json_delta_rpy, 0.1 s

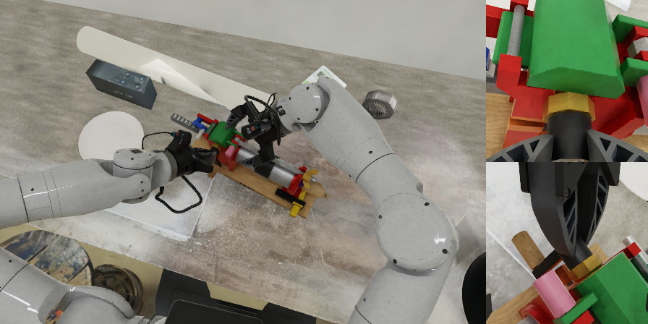R 473 69 188, -16 63 -76, 76 57 31, 89. L 448 140 137, 61 -42 -67, -27 -91 32, 24. Camera 105 -29 965, 38 9 -92, 23 -97 0

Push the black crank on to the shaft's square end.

{"right": {"grip": 1.00}, "left": {"position": {"x": -0.3, "y": -0.5, "z": -0.3}, "grip": 0.00}}
